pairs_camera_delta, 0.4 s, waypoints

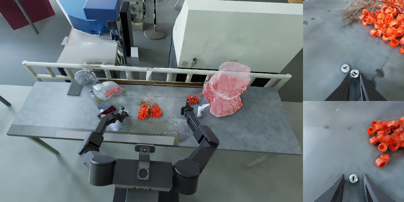R 297 61 1522, -3 -29 96, 100 -1 2, 31. L -216 112 1483, 62 -14 77, 66 63 -41, 16. Camera 1316, 1 -55 -84

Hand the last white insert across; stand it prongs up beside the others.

R: position x=-2 y=+1 z=-1 rotation rx=-0.4 ry=+0.0 rz=-0.4 grip=+1 | L: position x=+0 y=+0 z=+0 rotation rx=+0.0 ry=-0.1 rz=+0.1 grip=+1
